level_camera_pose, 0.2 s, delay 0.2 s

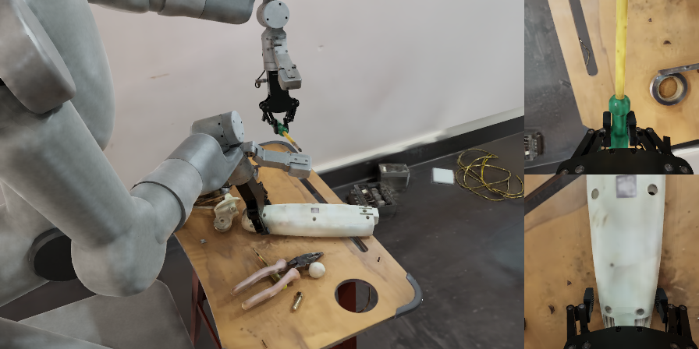R 3 764 834, 34 93 14, -5 16 -99, 66. L 42 681 1050, 8 93 -35, -97 0 -23, 16. Camera 795, 0 62 79, 100 0 0
R501691459534593514495516401066 L510670512508593465403500477016

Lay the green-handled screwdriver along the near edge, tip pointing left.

R500687458535593513496516401069 L510664509515586451411490456000
